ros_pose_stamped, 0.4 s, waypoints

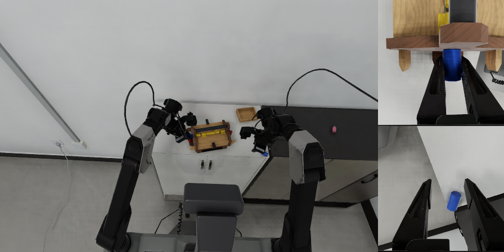R 392 -235 71, 15 16 -98, 94 -33 9, 38. L 435 64 74, 12 -58 -81, -97 -22 2, 18. Camera -84 50 927, 56 2 -83, 3 -100 0
right_pose: {position: {x: 0.3917, y: -0.2354, z: 0.0708}, orientation: {x: -0.810, y: -0.577, z: -0.106, w: 0.021}}
right_gripper: {position: 0.0381}
left_pose: {position: {x: 0.4348, y: 0.0641, z: 0.0741}, orientation: {x: 0.745, y: -0.590, z: 0.237, w: 0.201}}
left_gripper: {position: 0.0177}

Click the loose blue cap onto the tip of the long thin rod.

right_pose: {position: {x: 0.3933, y: -0.2956, z: 0.0582}, orientation: {x: -0.874, y: -0.487, z: -0.005, w: 0.004}}
right_gripper: {position: 0.0385}
left_pose: {position: {x: 0.4348, y: 0.0641, z: 0.0741}, orientation: {x: 0.745, y: -0.590, z: 0.236, w: 0.202}}
left_gripper: {position: 0.0058}
